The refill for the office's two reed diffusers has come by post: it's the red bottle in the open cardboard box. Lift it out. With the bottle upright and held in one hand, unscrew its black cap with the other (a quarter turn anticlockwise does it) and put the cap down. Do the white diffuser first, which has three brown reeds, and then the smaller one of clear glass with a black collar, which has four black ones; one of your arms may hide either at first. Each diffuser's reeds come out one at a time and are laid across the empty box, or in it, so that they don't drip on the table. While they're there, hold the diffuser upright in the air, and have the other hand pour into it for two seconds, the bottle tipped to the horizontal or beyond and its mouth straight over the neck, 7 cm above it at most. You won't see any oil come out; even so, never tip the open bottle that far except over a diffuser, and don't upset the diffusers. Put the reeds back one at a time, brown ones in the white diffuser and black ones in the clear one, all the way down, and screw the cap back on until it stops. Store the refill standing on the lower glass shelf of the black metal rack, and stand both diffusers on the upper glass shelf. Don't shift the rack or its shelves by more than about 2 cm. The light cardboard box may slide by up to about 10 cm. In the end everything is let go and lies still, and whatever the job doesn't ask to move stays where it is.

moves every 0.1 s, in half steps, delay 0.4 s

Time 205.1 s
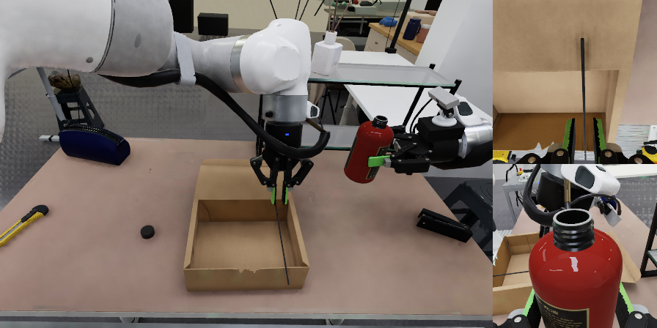C539 R565587369403522508509501600070e630510259 L521611351501592462600500503021e435523297

L500540488
L501522502501500497480
L503508501499500498480
L503498501500500500483
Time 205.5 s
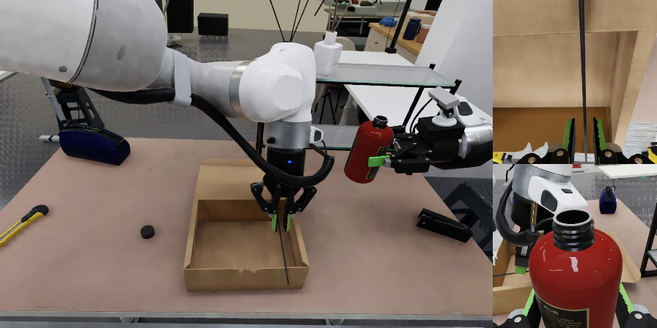C539 R565587369403522508509501600070e630510259 L522618338500593462600501502021e433520292

L500498500500500500492
hold
hold
hold
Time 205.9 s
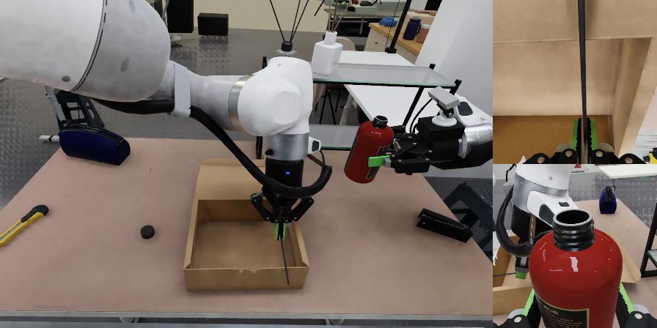C539 R565587369403522508509501600070e630510259 L522622337501593462600500502005e433520292

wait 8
L500470500
L500438500
L496392516511506496498
L491374533524510493498
L485372555541514488498
L483380563549520485498
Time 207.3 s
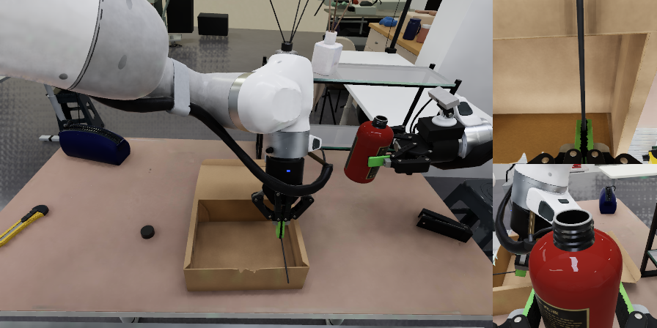C539 R565587369403522508509501600070e630510259 L522619337501593463600499502002e432519291

L485386571554522482498
L484388572553520481498
L485386573553520481498
L482386573554520482498
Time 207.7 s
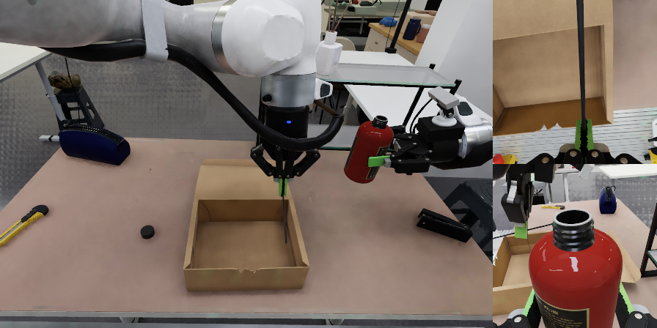C539 R565587369403522508509501600070e630510259 L520593346506598483599492492002e423513283

L485386571554520482498
L486386572555522480498
L485386573555522480498
L485384573553520481498
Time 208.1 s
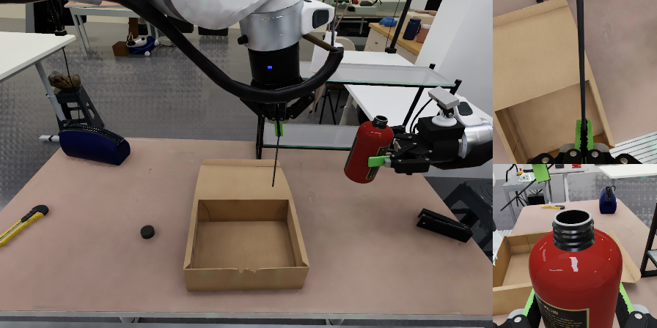C539 R565587369403522508509501600070e630510259 L518567361521595521595485472002e411509272

L488388567552520482498
L490392566550520483498
L489412557542516485498
L494426545534514487498
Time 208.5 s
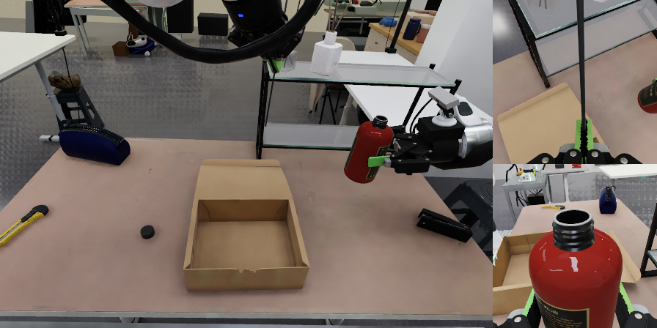C539 R565587369403522508509501600070e630510259 L515541377540576551586487451002e402507265

L500450528524510493498
L500466521516506495498
L503486510506504499498
L503494505
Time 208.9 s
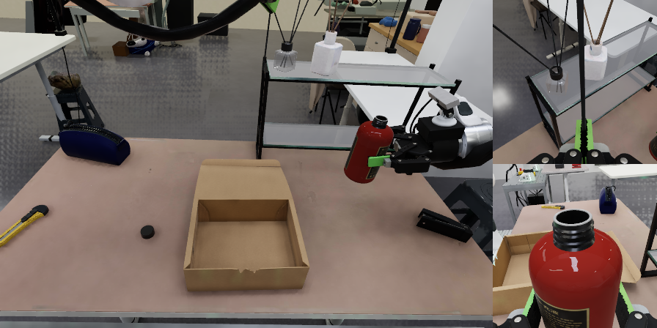C539 R565587369403522508509501600070e630510259 L512520389555549567578496438002e399507264

L504502502
hold
hold
hold
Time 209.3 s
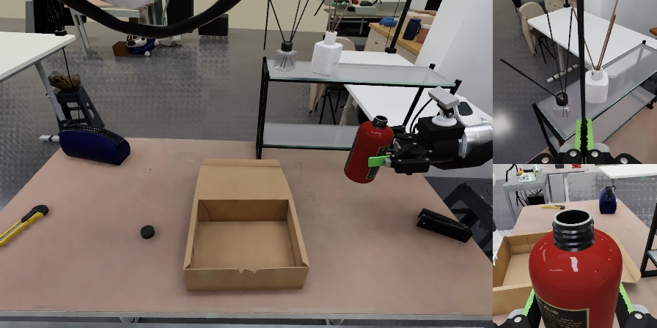C539 R565587369403522508509501600070e630510259 L512514393560541569576500435002e399507265

hold
hold
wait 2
L512500528502492499498
L524500558502484499498
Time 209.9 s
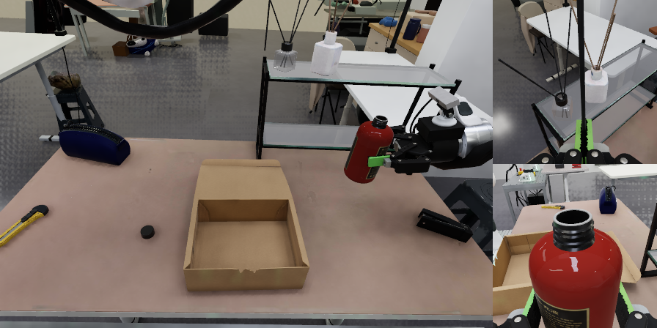C539 R565587369403522508509501600070e630510259 L512514393560541569575500434002e400508266

L544498604503472498498
L553496624503466498498
L550492626503464498498
L547490614503468498498
L538490586503476498498
L530494573502480499498
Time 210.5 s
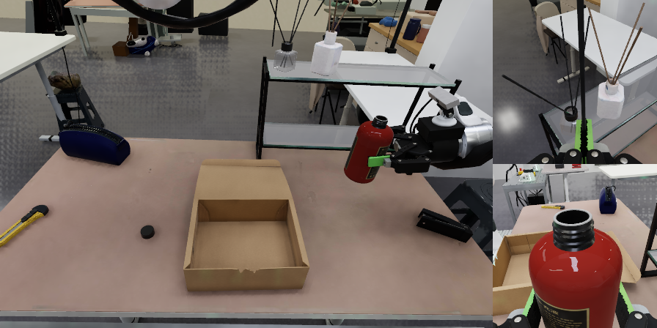C539 R565587369403522508509501600070e630510259 L518515407551540576583500445002e409509275

L516500544502486499498
L508506526502492499498
L502516508
L498520504
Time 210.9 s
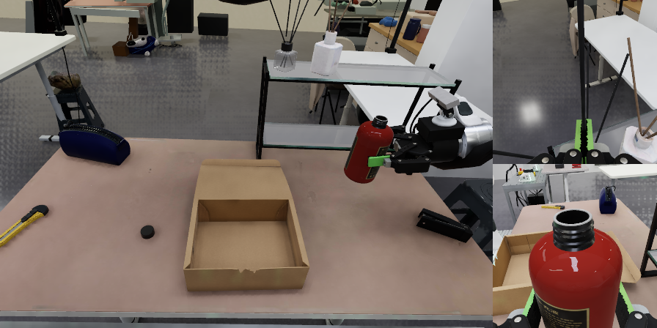C539 R565587369403522508509501600070e630510259 L527514428535538585593500462002e424517293

L498520501
L499518498
L496516498
L497516499
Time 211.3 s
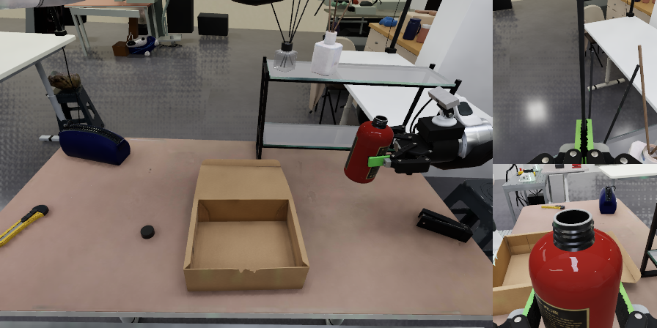C539 R565587369403522508509501600070e630510259 L529517433531538587594499467002e429521298

L497508499
hold
hold
hold
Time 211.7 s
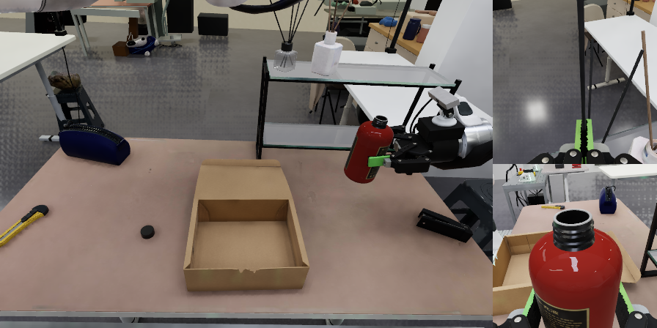C539 R565587369403522508509501600070e630510259 L529521433531538587594499467002e429521297

hold
L501516497504502502498
L502532496507502505498
L507544492512506509498
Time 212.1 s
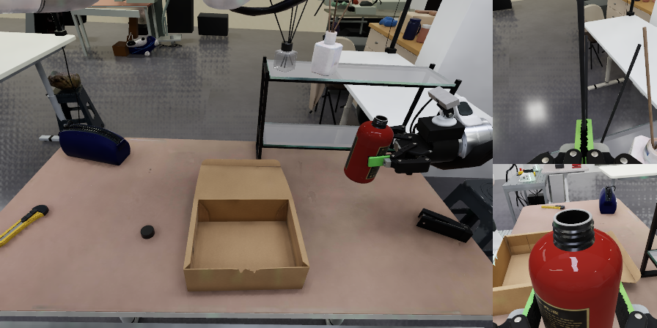C539 R565587369403522508509501600070e630510259 L529521433531538587594499467002e428521297

L507540489519508512498
L506532490519508512498
L503530494515506510498
L502514496507502505498
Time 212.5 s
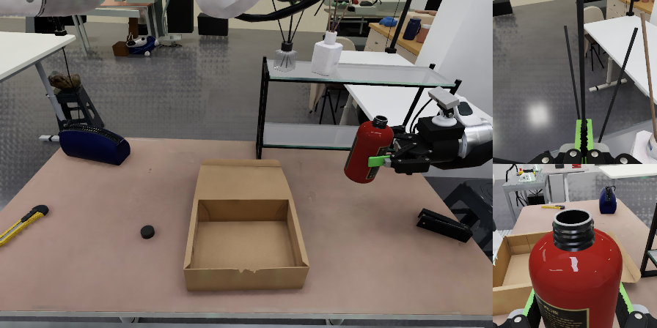C539 R565587369403522508509501600070e630510259 L529526433531535588594504465002e428520297

hold
hold
hold
hold
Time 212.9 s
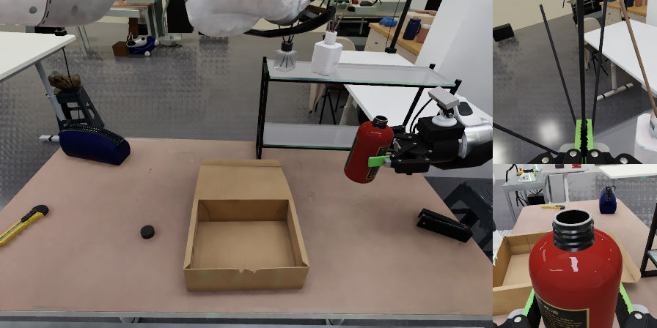C539 R565587369403522508509501600070e630510259 L531532431533528590591515462002e428520295

hold
hold
L501500502500500500514
L501500502500500500512
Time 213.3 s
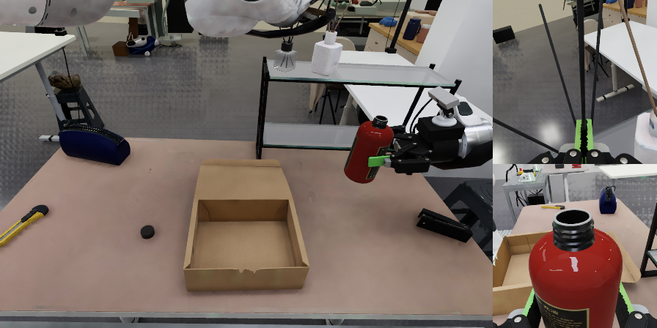C539 R565587369403522508509501600070e630510259 L530532431533528590591515462002e428519295

L501500502500500500510
hold
hold
hold
hold
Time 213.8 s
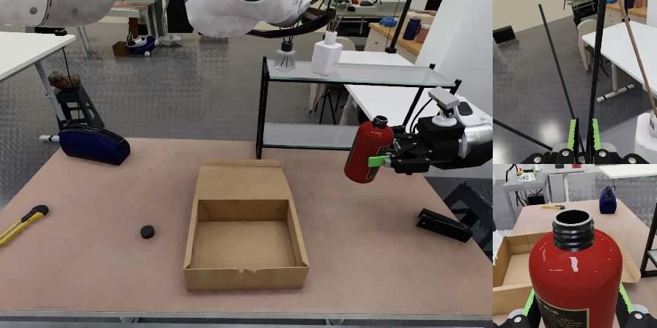C539 R565587369403522508509501600070e630510259 L531532431533528590591516462014e428520295

hold
hold
hold
hold
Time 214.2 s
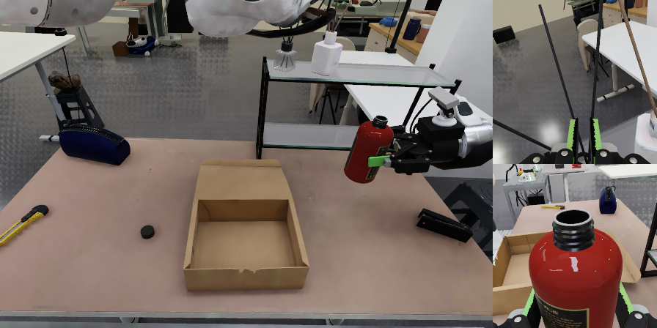C539 R565587369403522508509501600070e630510259 L531532431533528590591516462014e428520295

L490496471
L480490445
L456492400497500502500
L438498381491500505500
L422540388477502513540
L411570410465504520540
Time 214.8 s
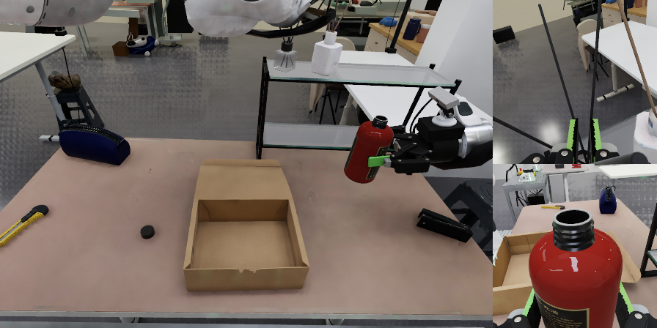C539 R565587369403522508509501600070e630510259 L530532428533528590591516462014e426518293

L408598433454506524538
L411598438454508524530
L410596436454506524521
L412594435456506523512
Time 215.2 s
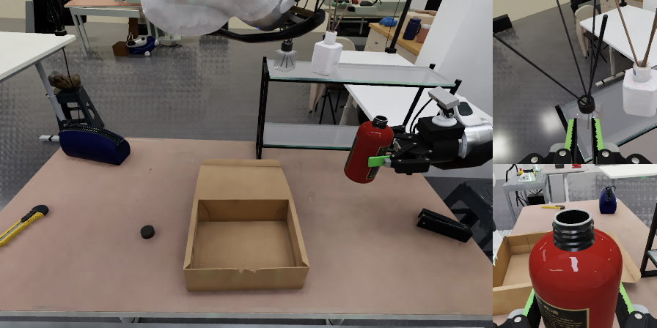C539 R565587369403522508509501600070e630510259 L518535407532538587590517459021e411510277

L412592435457508522500
L414592434459508521500
L414592434462506518500
L415590433463506517500
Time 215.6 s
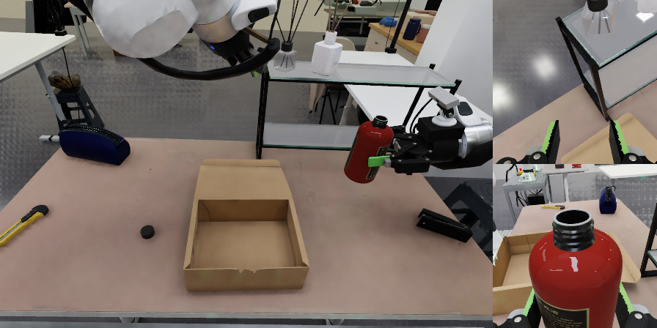C539 R565587369403522508509501600070e630510259 L499555394525569568585518450054e400508269

L415590433467506515500
L414592432469506514500
L415590429471506510500
L415588429471506510500
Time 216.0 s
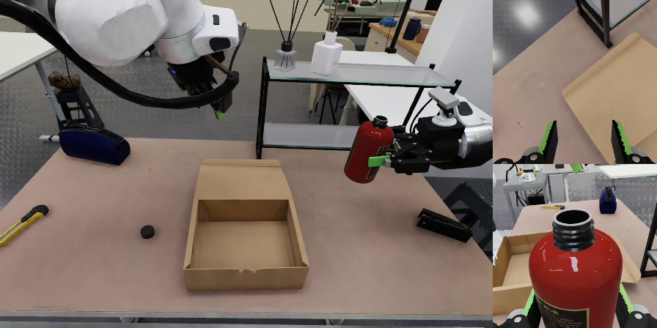C539 R565587369403522508509501600070e630510259 L481574381515589543580515441056e392508265

L417584432473506509500
L424582436475506510500
L437568446481504507500
L447556452484502505500
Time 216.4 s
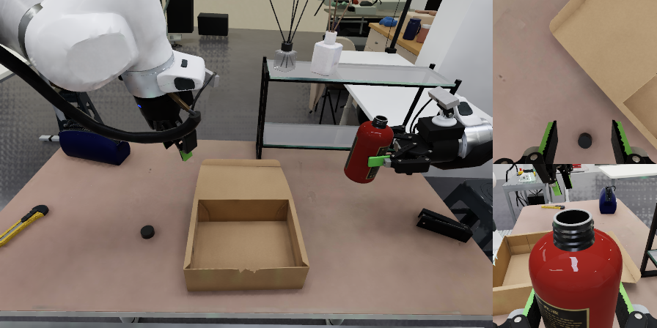C539 R565587369403522508509501600070e630510259 L463593367507597521576508435056e385509261

L463536468489502504500
L474528478490502503500
L491512492
L495506496
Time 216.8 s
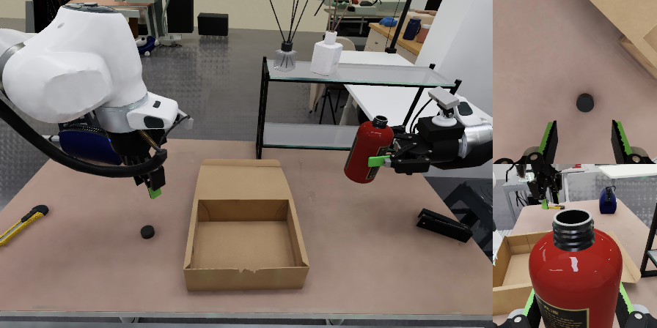C539 R565587369403522508509501600070e630510259 L448609355502600505573502432056e380510259

hold
hold
L499530498
L499558498
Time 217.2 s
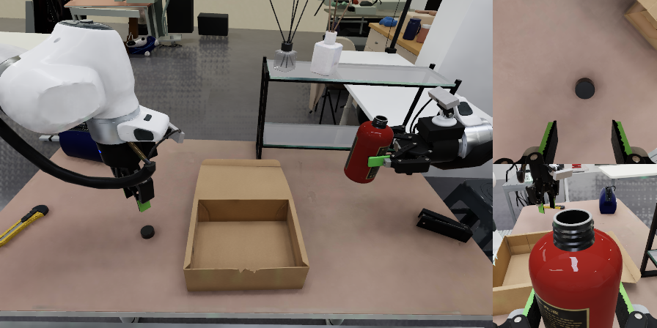C539 R565587369403522508509501600070e630510259 L444614351500600499572499431056e380510259

L500590500
L502598503
L501584502
L501568502
L501544502
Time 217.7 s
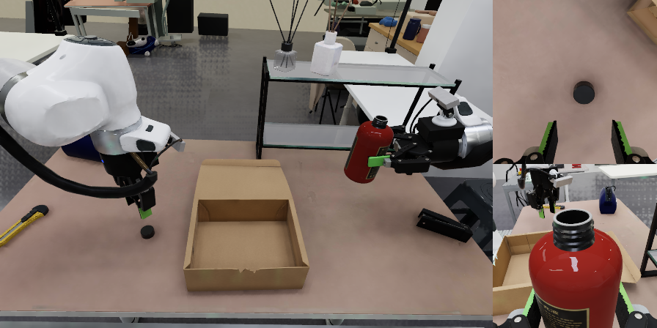C539 R565587369403522508509501600070e630510259 L444621351500600499572499431056e382510261

L500536500
L502520499502500499460
L502508499502500499460
L501500497500500500460
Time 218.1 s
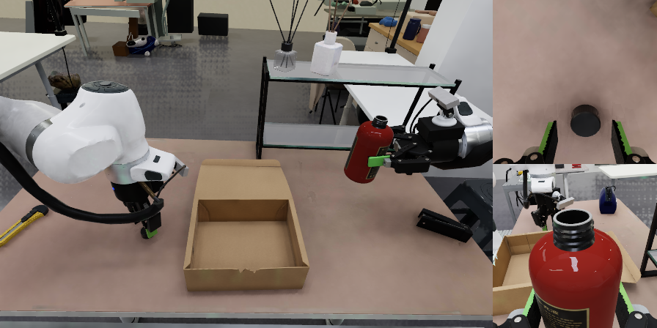C539 R565587369403522508509501600070e630510259 L444637351500600499572500431056e390508267

L499500498500500500460
L499500498500500500466
L499498498500500500470
L499500498500500500470
